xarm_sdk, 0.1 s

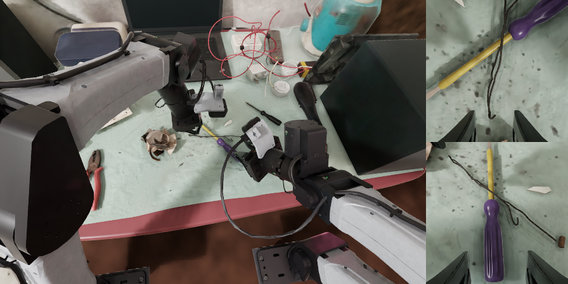R 276 -136 66, 63 42 -65, 58 -81 3, 44. L 359 -14 75, 0 -28 -96, -100 -3 1, 29. Camera 73 5 533, 45 -12 -89, -14 -99 6
right.set_servo_cartesian([276.1, -136.2, 65.7, 177.1, -49.2, 37.7])
right.set_gripper_position(383)
left.set_servo_cartesian([358.7, -14.4, 74.7, 179.5, -16.2, -87.9])
left.set_gripper_position(255)

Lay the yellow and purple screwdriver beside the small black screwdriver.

right.set_servo_cartesian([267.5, -128.6, 58.4, 179.5, -48.7, 37.9])
right.set_gripper_position(390)
left.set_servo_cartesian([354.9, -19.7, 70.7, 179.4, -15.6, -89.3])
left.set_gripper_position(252)
